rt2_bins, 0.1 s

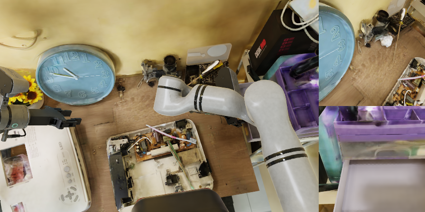R 340 -275 167, -2 -71 -71, -100 2 0, 58. L 375 221 252, 16 -58 -80, -70 -64 32, 44. Camera 109 12 962, 34 -5 -94, -16 -99 0

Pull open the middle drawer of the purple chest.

0 128 130 128 128 128 128 76 128 128 128 128 128 128 80
